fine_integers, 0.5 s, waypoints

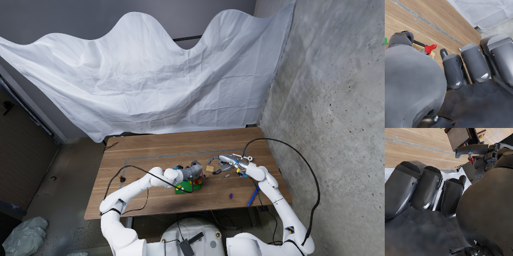R 451 -166 314, -16 65 -75, -97 -23 1, 60, tips -77 -131 221, -77 -205 222, -31 -144 124, -10 -148 121, 4 -149 111. L 514 -42 254, 88 8 -47, 7 -100 -5, 53, tips -58 130 228, -55 194 230, -23 143 133, -4 147 129, 11 154 118. Camera -90 -40 1311, 67 -1 -75, -6 -100 -3
45085,-16614,31392,-20233,16161,7789,6009,-7708,-13143,22088,-7733,-20515,22207,-3139,-14392,12428,-995,-14818,12133,428,-14949,11079,51418,-4207,25423,-26281,-493,-15729,5315,-5766,13006,22835,-5548,19444,22955,-2279,14323,13317,-355,14706,12927,1060,15436,11754

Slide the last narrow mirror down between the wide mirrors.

50892,-18611,21146,-18844,18398,6391,5989,-7708,-13143,22088,-7733,-20516,22207,-3142,-14400,12415,-988,-14802,12157,423,-14969,11059,48258,-5042,27255,-26306,-453,-15778,5573,-5763,13013,22834,-5545,19437,22955,-2284,14330,13303,-355,14706,12926,1053,15450,11739
